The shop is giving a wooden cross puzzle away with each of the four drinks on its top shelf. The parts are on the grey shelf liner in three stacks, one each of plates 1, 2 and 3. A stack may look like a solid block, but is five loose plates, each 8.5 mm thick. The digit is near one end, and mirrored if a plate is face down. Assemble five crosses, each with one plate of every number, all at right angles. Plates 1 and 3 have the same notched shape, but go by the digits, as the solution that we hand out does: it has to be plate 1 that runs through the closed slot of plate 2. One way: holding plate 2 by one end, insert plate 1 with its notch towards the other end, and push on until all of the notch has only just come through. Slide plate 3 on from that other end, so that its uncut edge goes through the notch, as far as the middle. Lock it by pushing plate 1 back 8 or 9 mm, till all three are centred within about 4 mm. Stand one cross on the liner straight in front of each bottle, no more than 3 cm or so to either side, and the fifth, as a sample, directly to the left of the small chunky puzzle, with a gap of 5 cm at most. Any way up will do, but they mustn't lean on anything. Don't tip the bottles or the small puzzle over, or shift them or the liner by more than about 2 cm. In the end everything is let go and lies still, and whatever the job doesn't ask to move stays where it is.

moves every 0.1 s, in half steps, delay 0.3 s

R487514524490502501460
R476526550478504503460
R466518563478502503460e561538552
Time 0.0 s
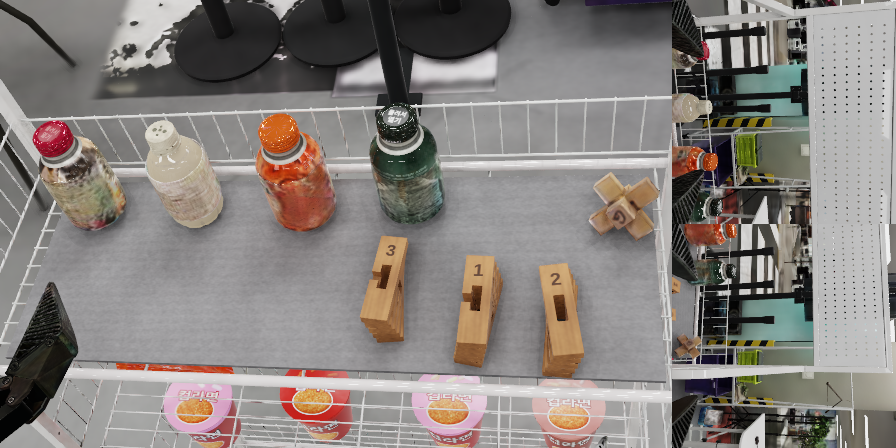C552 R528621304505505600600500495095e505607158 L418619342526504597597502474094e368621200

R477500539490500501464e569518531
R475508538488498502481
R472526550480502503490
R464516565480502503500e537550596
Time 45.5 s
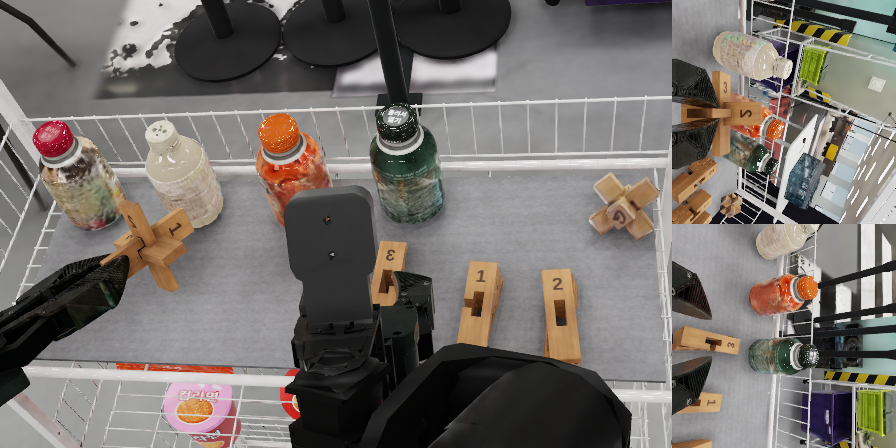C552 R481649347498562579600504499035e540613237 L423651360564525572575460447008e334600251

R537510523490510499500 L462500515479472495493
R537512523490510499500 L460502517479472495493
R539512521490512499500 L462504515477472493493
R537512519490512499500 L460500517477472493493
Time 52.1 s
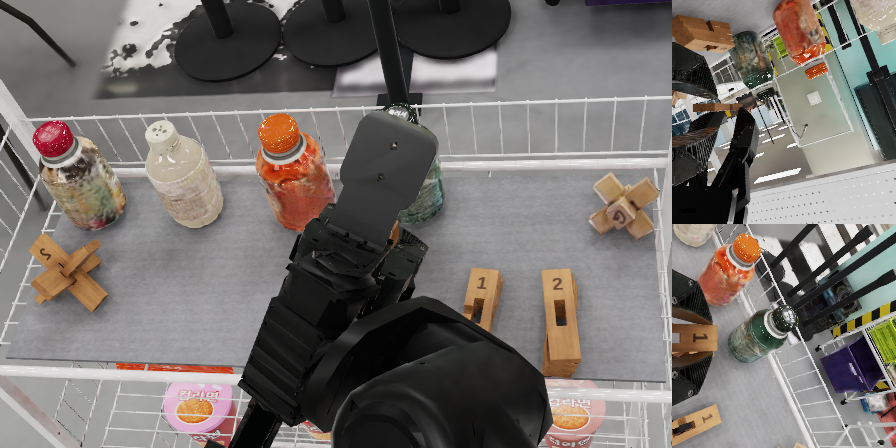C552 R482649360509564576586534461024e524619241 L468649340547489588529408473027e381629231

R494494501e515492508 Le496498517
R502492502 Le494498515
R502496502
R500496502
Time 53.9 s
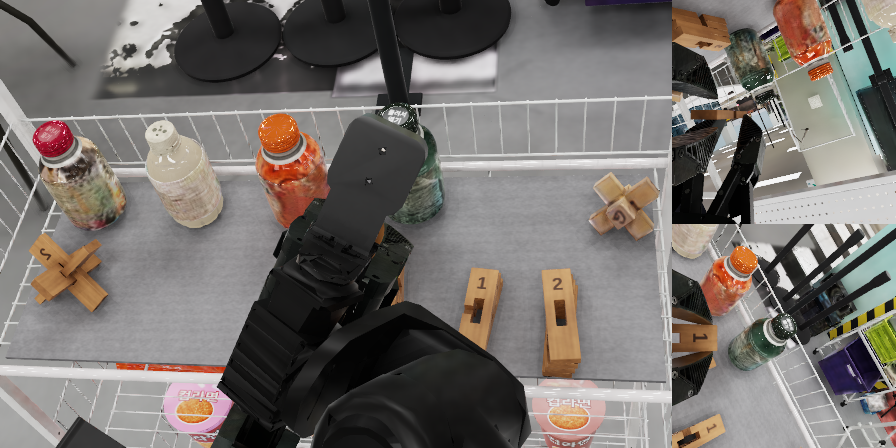C552 R480647360508563577584538460024e524619241 L472650347546491588530408475023e384629237

L500498502500500500493
L500498502500500500493
R500502498500500500518
R500500498500500500518
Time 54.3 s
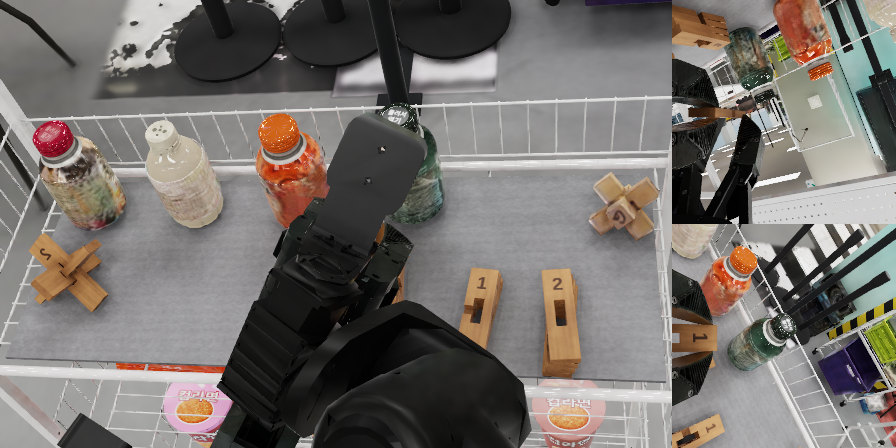C552 R480647360509563578584537461024e525618242 L473649347546491588530408475008e384629239

R500500500500500500516
R502500502500500500508
hold
hold
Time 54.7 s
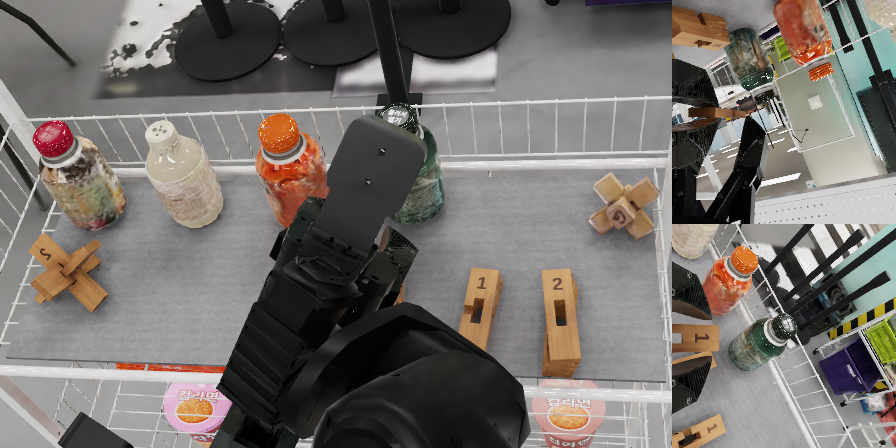C552 R480647360508563577584538461037e525618242 L473650347546491588530408475008e384628239

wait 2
R500484482500500500493
R499468464500498498493
R517478463501492494495 L490494499503514494493
R540496470502488488500 L480488499505528489493
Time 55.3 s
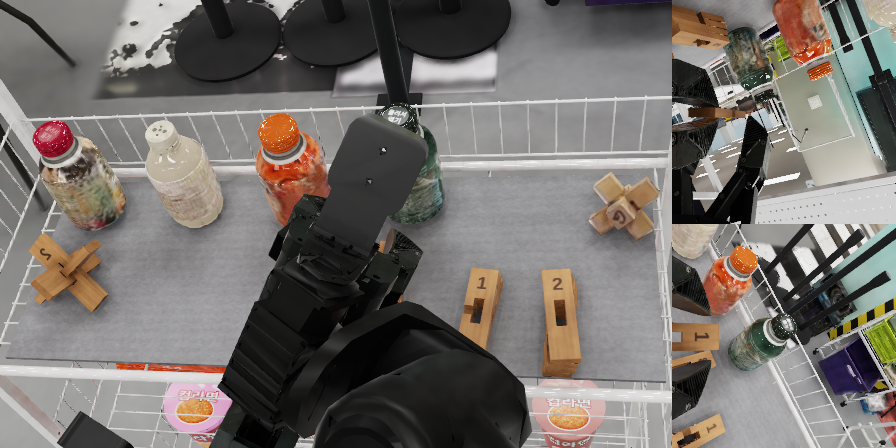C552 R480647360509563577584537460041e526618241 L472649348546491588529408475008e383628239

R562514478502486482500 L470484504507528489493
R562520482502482482500 L480478503507526489493
R555520487502486484500 L486486500503520492493
R555522487502488484500 L482488502503520492493
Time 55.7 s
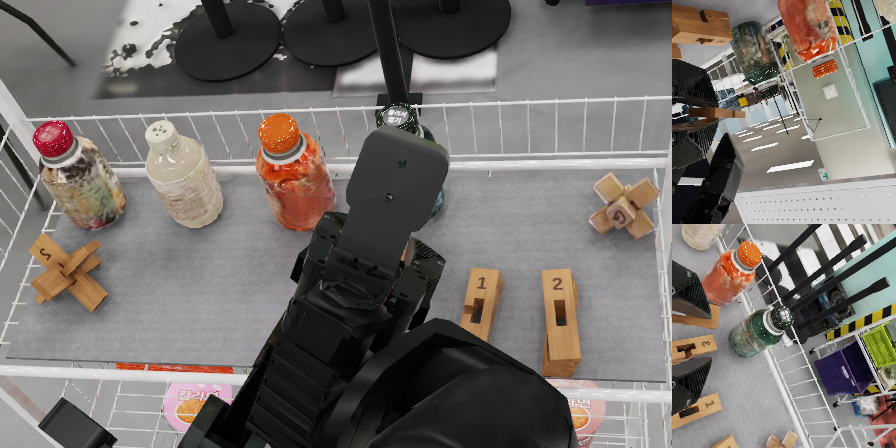C552 R486644354508562578589532466036e534616237 L470649347556487582521407471008e376627241

R556524485502484482500 L486486498505524489493
R552524485500486484500 L480490505505518493493
R551522485500486484500 L480492505503518494493
R556524485500484482500 L480490501503524492493
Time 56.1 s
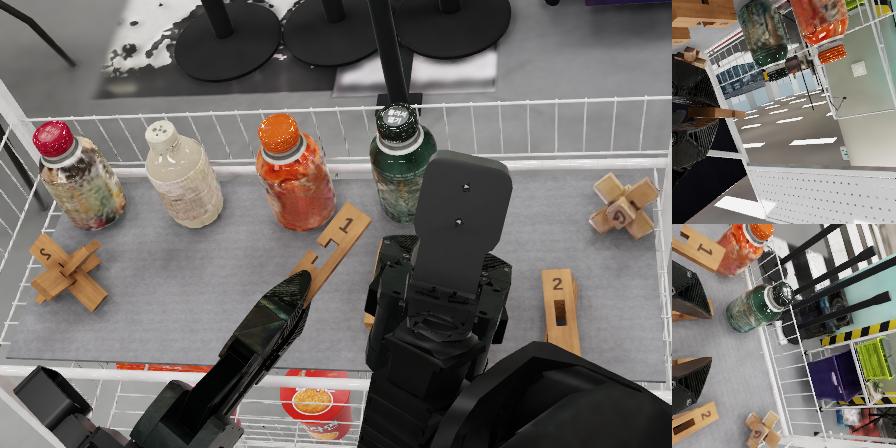C552 R498648351507559580595521477036e545611232 L467645346568480571508406466008e367624246

R554524485500488484500e531480472 L478492505503520494493
R545528490500490486500e519488477 L480492505503520492493
R539532491500490488500 L484494500503520492493
R539532493498492488500 L481496507503516494493
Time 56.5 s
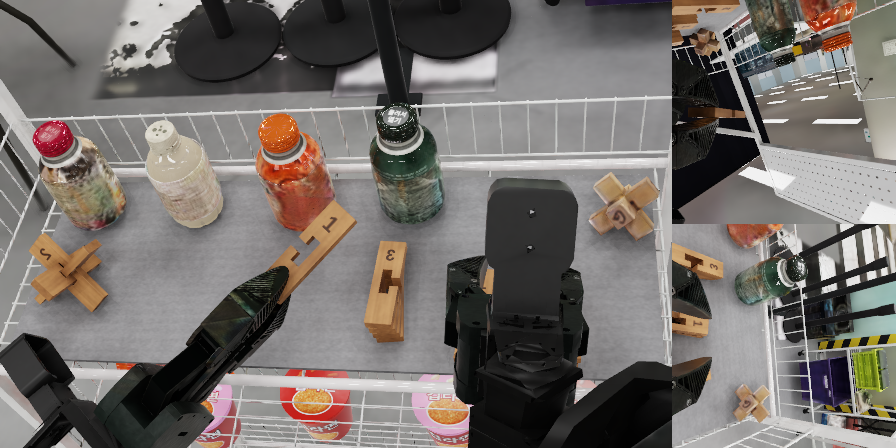C552 R509653349505558581599509487036e554605227 L463643346577474559497407463008e363620252

R519522493499496494500 L488500504501510496493
R508520501 L490500503502510498493
R501524504 L492498497501512496493
R501526504 L490498503502510498493
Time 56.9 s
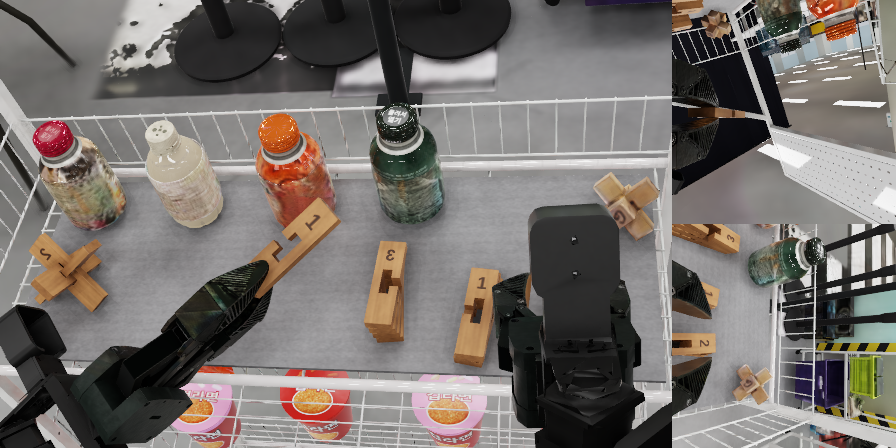C552 R517657348505557582600501494036e558603224 L460641347582468548487409462008e362617258

R500520502 L492502501502508498493
R501518504 L492500501502506498493
R499516504498498500500 L494500499500506498493
R499516504 L496498499500506498493
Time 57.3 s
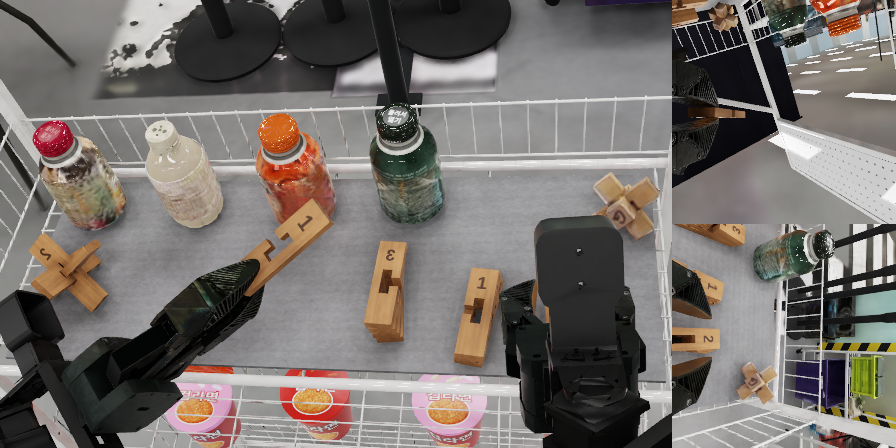C552 R518661349505557582600500494036e557604224 L459640347584465541481410462008e362616261

R501512504 L494498501502506498493
R498510500
R498504500
L502504498
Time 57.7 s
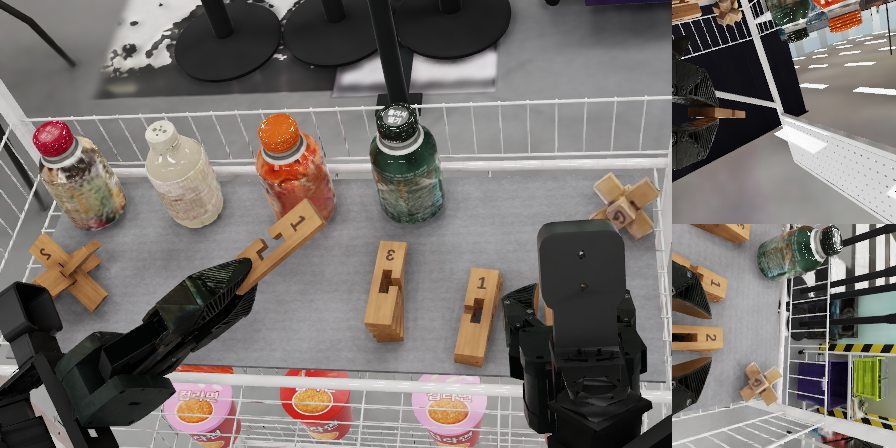C552 R518664350504557582600500495036e556605225 L457639346585463537478410462008e363615263

L502502498
hold
hold
hold
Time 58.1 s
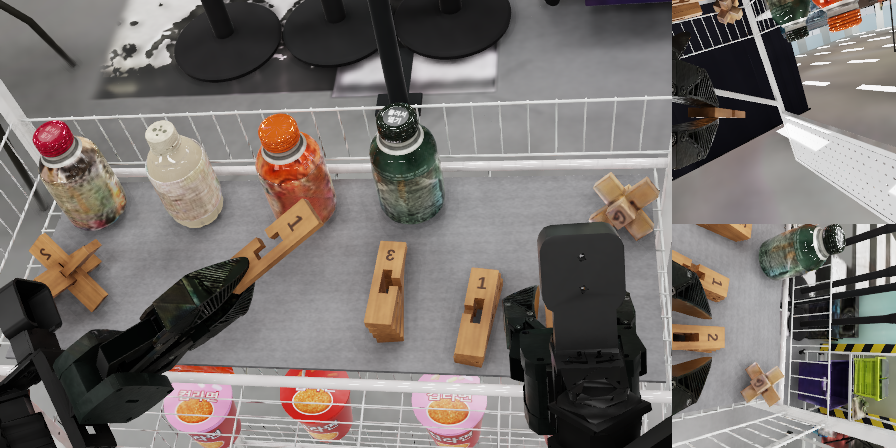C552 R518665350504558582600500494036e556605225 L457640347585463536477410462008e364614264

hold
R500514500
R500530498
R499536496500502498500
R499534496
R499524496
R501520496
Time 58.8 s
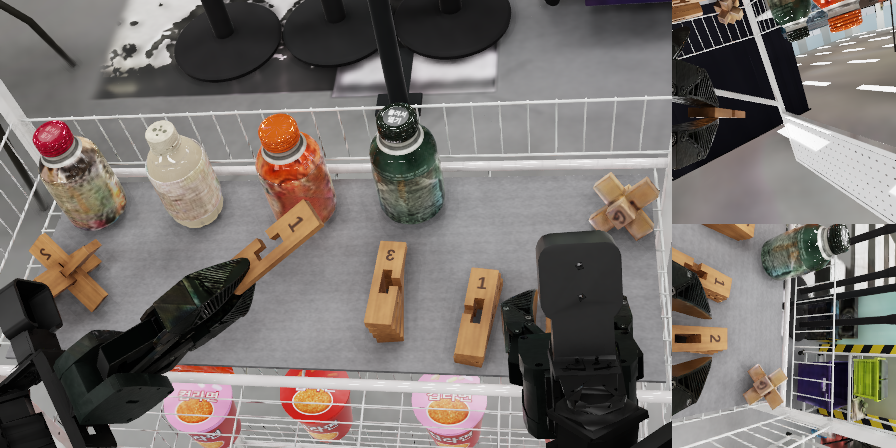C552 R518668350505557582600500495036e554606225 L457640347586463536477410462008e364615264

R500510498500500500464
R500506498498500500464
R500502498498500500473
R500502498500500500476
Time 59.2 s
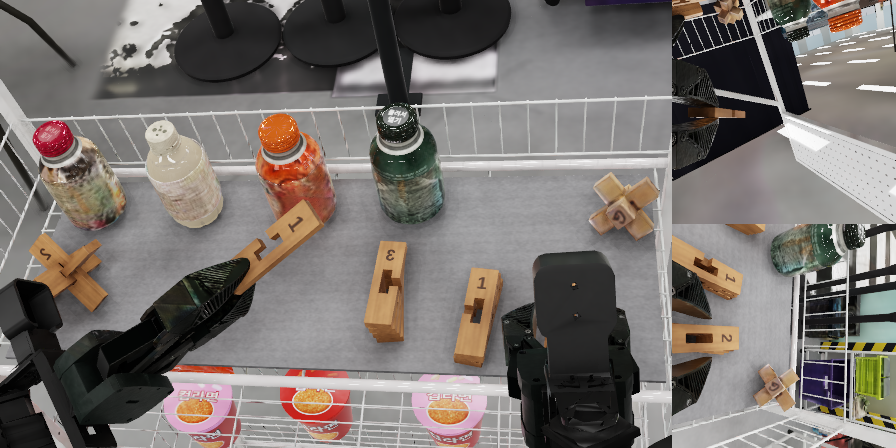C552 R518672350505557582600499494032e553608225 L457640347586463536477410462008e364615264

R502502498500500500476
R500502498500500500476
R500478498
R500454498
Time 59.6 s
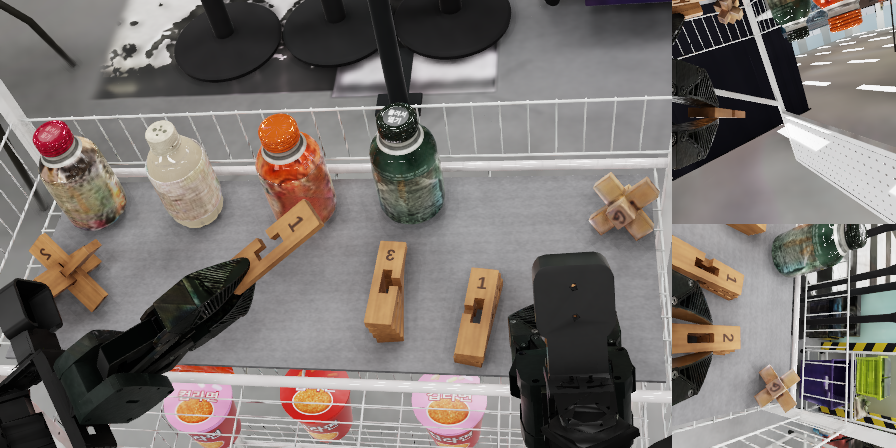C552 R518673350505557582600499494024e553608225 L457640347585463536477410462008e364615264

R491438507503496508490
R479436511506490513490
R467442512509486521490
R457444514510482527490
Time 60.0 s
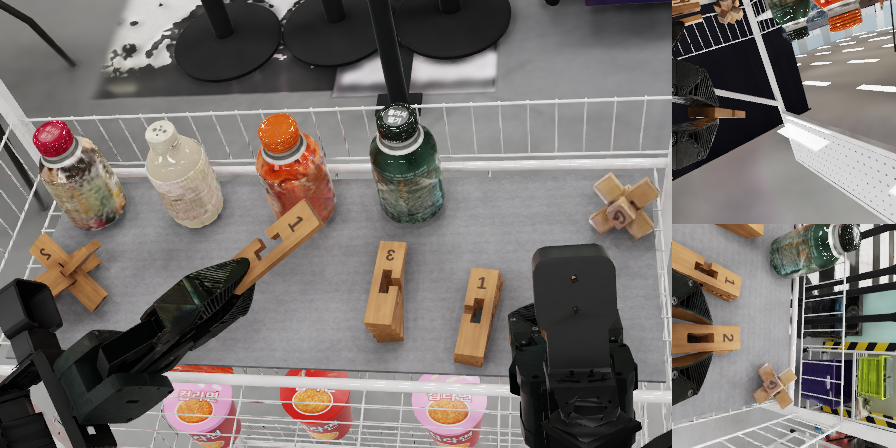C552 R517668349504558581600501494024e555606224 L457640347585463536477410462008e364615264

R455448510510482529490
R457448510510482529490e503500490
R457452510510482529490e499504492
R457452512510482529490
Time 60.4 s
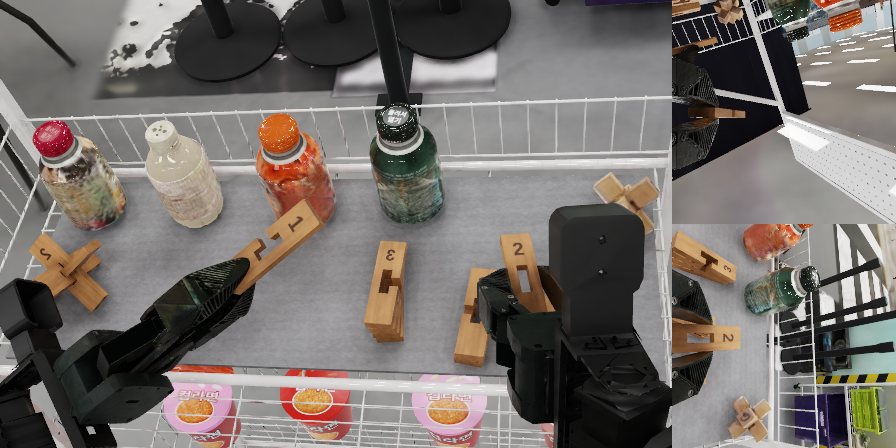C552 R509657351485553584598517506024e558603223 L457640347585463536477410462008e364615264

R459452511508482529490
R459450513508482529490
R460448515510484529490
R457450514510484529490
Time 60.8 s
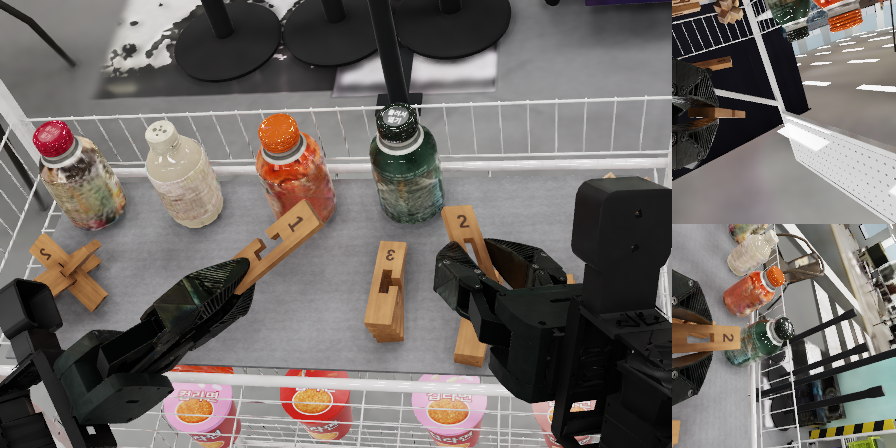C552 R499648352462542583590538522024e558603222 L457640347585463536477410462008e364615264

R457450514510482529490
R462450515510482529490
R481468513506490517490
R483476510506492513490
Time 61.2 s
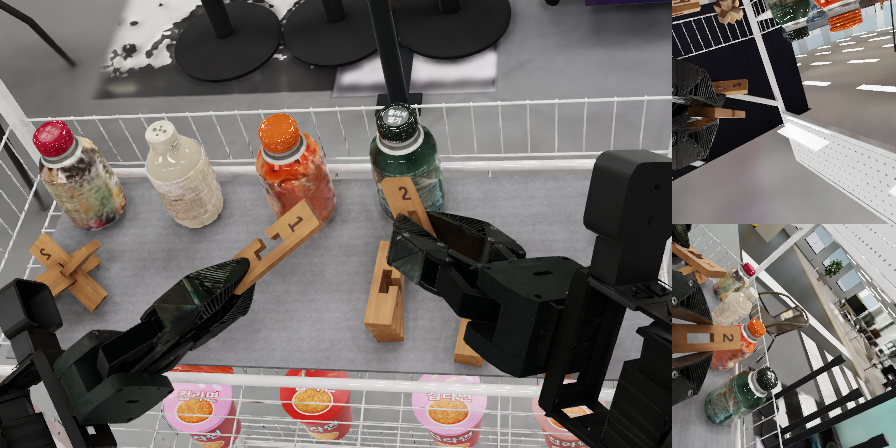C552 R489638354443527578576554536024e556604225 L457640347585463536477410462008e364615264

R475472507506490517490
R473472508504490518490
R487484506503496510490
R488496502
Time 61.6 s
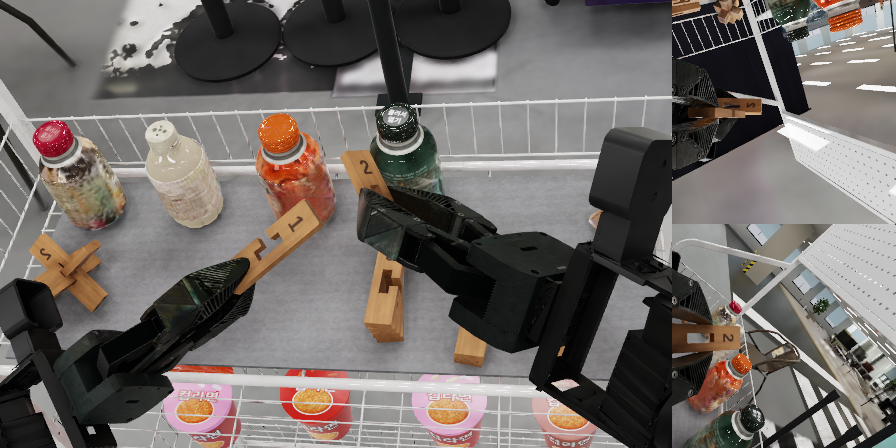C552 R483631355433514573563563546024e554606228 L457640347585463536477410462008e364615264

R483502496500498502490
R479504493
R483502494e487512496
R485502496e487512494
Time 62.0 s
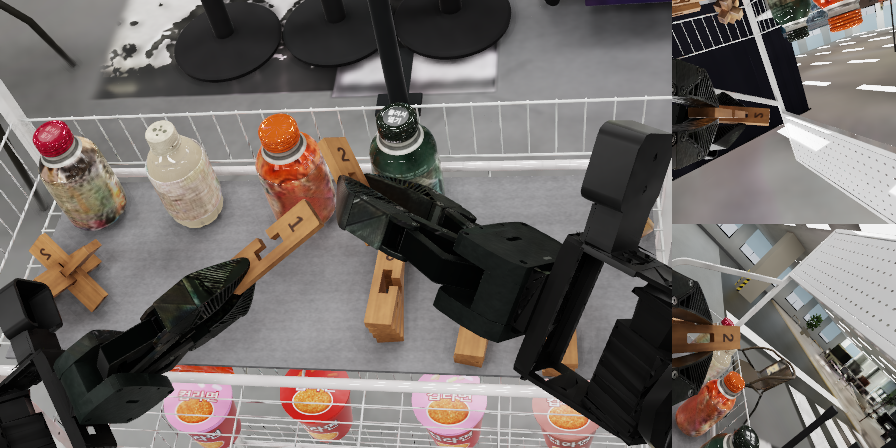C552 R479629356430509571558566549024e552607230 L457640347585463536477410462008e364615264

R487500496502500502490
R487500496
R490498497
R494498499
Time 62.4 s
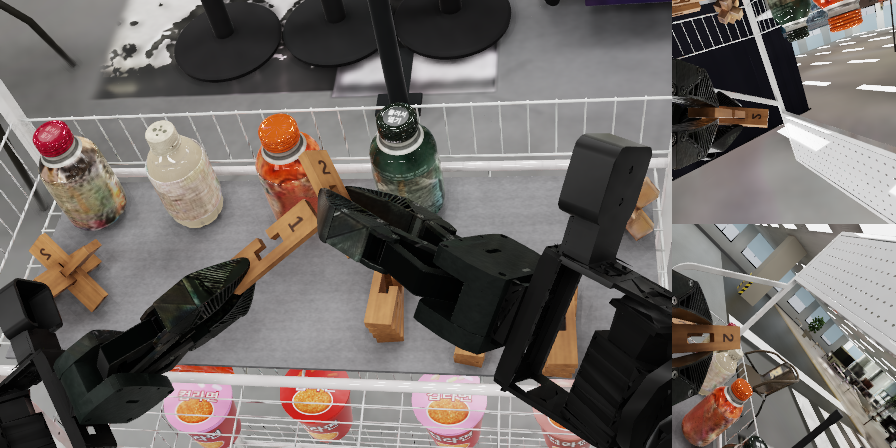C552 R476630354429508570557566549024e550609229 L457640347585463536477410462008e364615264

hold
hold
hold
R500494498502502502490
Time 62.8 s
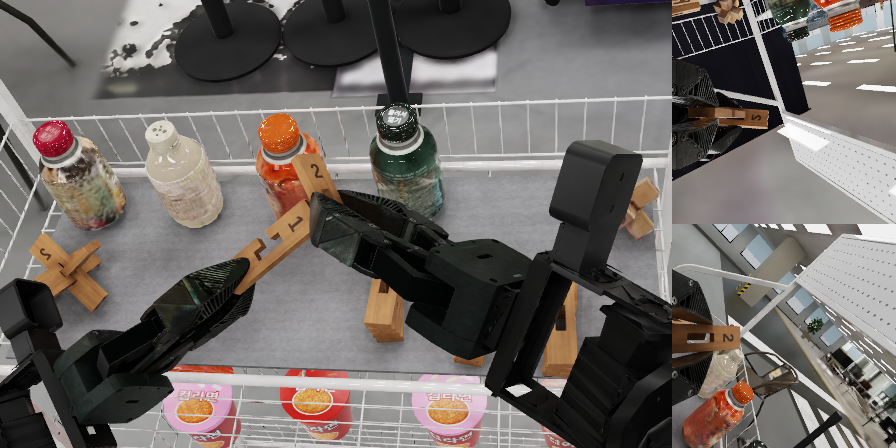C552 R474630354429508570557566549024e549610229 L457640347585463536477410462008e364615264

R500490498504502501490
R496496497
R492500497
R487504496
R487506494
R489504495
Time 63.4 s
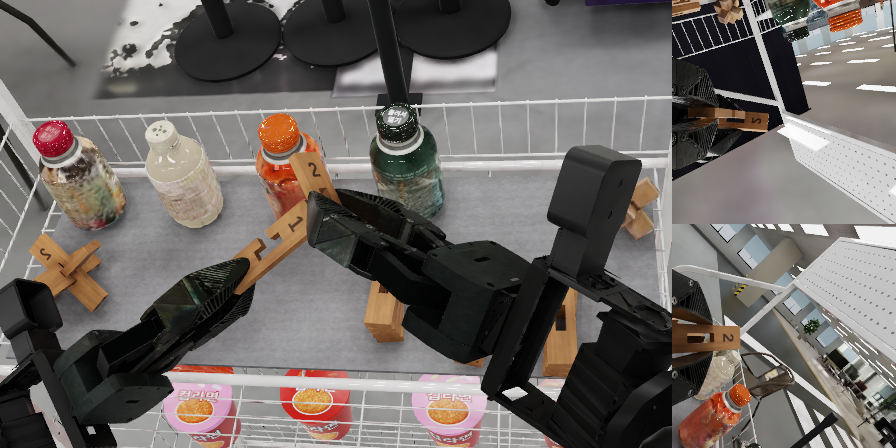C552 R474629354430506571557565550024e549610228 L457640347585463536477410462008e364615264

R494504503
R497506508
R496508513
R495508511
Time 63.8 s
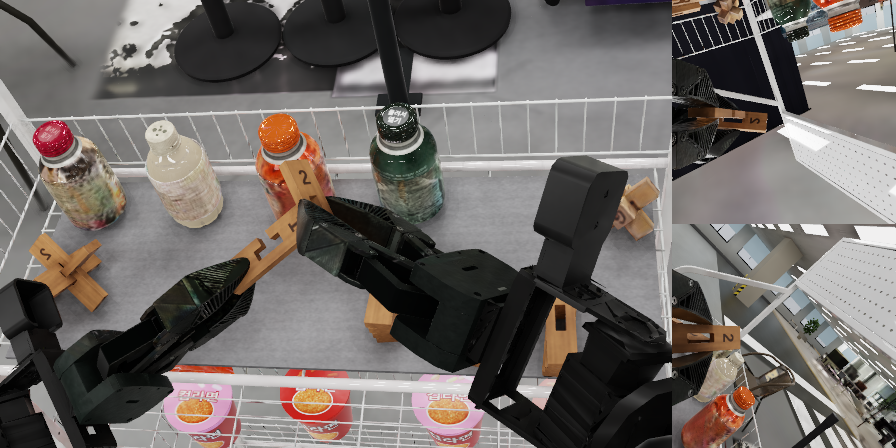C552 R472630353430506571557565550024e548611228 L457640347585463536477410462008e364615264

R497506504489492508490
R498506502478484517490
R498506502475478521490 L504498497
R496506503475478521490
